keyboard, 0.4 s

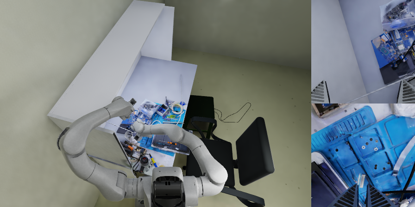R -86 1406 635, 22 95 22, -72 0 70, 13. L -267 1043 657, -27 82 51, 67 53 -51, 119. Camera 1435, -2 82 57, 100 3 0

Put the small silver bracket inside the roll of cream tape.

R> d1 f8
